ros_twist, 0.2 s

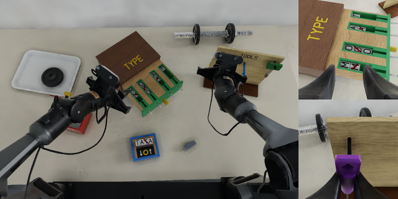R 415 -277 164, 81 -19 -56, -24 -97 -2, 16. L 314 75 203, 56 -49 -67, -66 -75 0, 36. Camera -1 -4 865, 38 -2 -92, -3 -100 1

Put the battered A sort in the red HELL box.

right_twist: {linear: {x: -0.025, y: 0.007, z: 0.002}, angular: {x: 0.00, y: 0.00, z: 0.00}}
right_gripper: {position: 0.005}
left_twist: {linear: {x: 0.000, y: 0.000, z: 0.000}, angular: {x: 0.00, y: 0.00, z: 0.00}}
left_gripper: {position: 0.035}
